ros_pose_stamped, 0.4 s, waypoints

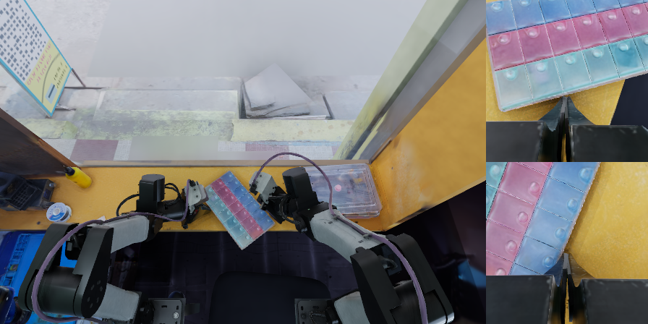R 287 -74 26, 35 62 -70, 87 -49 0, 0. L 280 100 19, 30 -82 -48, -93 -37 6, 0. Camera 33 -19 844, 44 1 -90, 0 -100 -1
right_pose: {position: {x: 0.2871, y: -0.0741, z: 0.0259}, orientation: {x: -0.795, y: -0.466, z: -0.335, w: 0.195}}
right_gripper: {position: 0.0000}
left_pose: {position: {x: 0.2801, y: 0.1004, z: 0.0189}, orientation: {x: 0.722, y: -0.469, z: 0.405, w: 0.308}}
left_gripper: {position: 0.0000}

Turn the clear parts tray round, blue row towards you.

right_pose: {position: {x: 0.2509, y: -0.0580, z: 0.0378}, orientation: {x: -0.816, y: -0.413, z: -0.364, w: 0.177}}
left_pose: {position: {x: 0.3289, y: 0.0865, z: 0.0236}, orientation: {x: 0.705, y: -0.466, z: 0.436, w: 0.310}}
